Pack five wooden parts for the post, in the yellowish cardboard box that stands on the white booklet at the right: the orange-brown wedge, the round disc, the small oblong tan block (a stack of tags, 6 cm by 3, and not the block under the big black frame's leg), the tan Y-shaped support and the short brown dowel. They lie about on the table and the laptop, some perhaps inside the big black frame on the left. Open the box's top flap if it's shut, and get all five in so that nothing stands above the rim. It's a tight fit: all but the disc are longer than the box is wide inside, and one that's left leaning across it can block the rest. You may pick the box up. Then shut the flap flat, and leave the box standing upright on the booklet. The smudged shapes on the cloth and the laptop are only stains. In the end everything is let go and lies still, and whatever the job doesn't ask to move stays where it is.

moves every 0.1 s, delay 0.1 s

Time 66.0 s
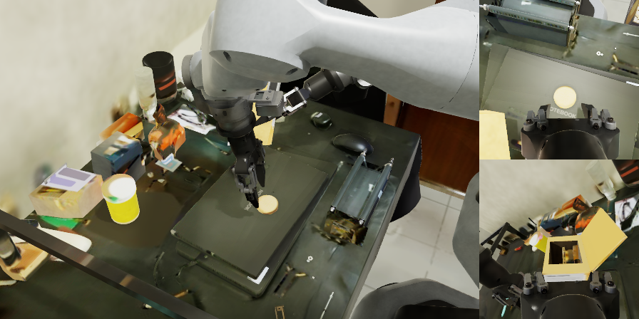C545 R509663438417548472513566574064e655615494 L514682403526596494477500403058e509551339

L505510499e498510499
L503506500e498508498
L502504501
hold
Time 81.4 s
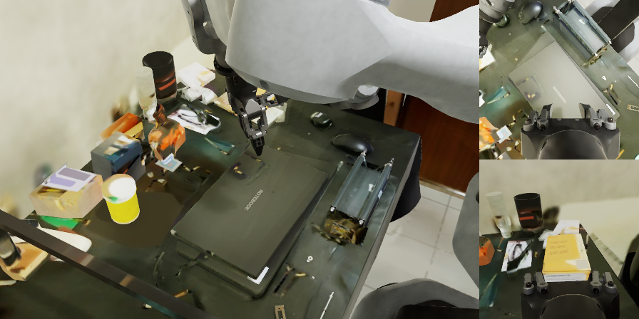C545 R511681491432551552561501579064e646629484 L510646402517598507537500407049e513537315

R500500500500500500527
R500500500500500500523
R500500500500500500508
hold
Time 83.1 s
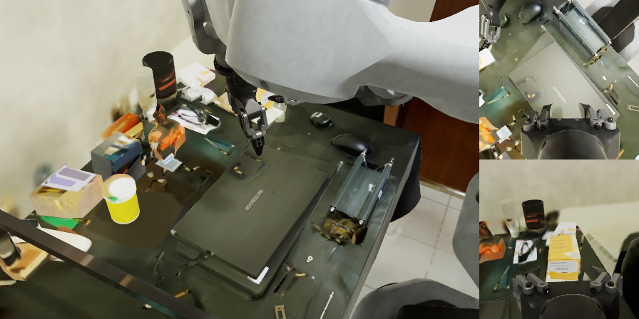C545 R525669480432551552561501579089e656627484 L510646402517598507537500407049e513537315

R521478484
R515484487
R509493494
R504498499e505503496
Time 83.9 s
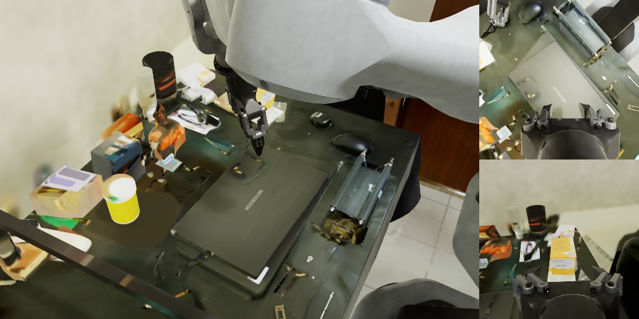C545 R533660474432551552561502579089e661627483 L510646402517598507537501407049e513537315

hold
hold
hold
hold
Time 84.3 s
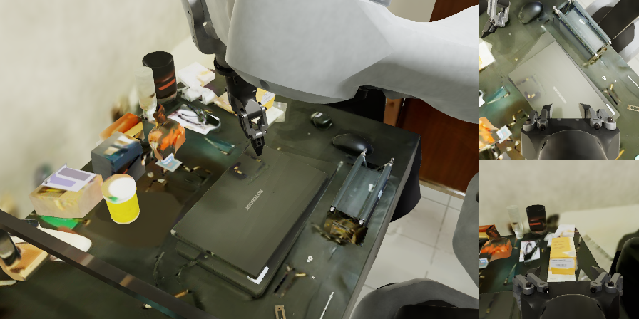C545 R533661474432551552561501579089e662627483 L510646402517598507537501407049e513537315

hold
hold
hold
hold
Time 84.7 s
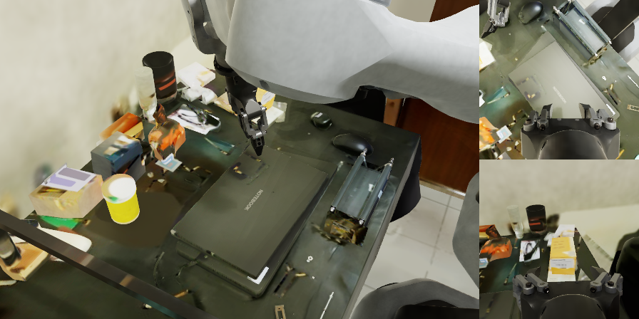C545 R533661474432551552561501579089e662627483 L510646402517598507537501407049e513537315

hold
hold
hold
hold
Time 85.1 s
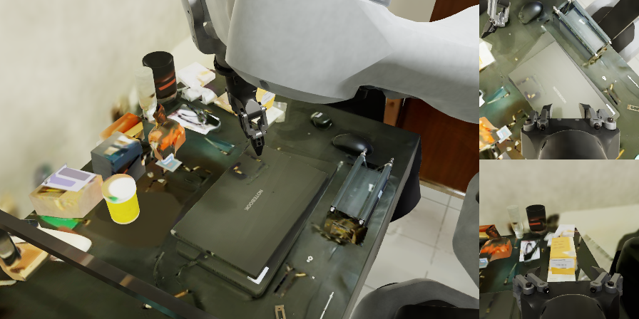C545 R533661474432551552561501579089e662627483 L510646402517598507537501407049e513537315

done
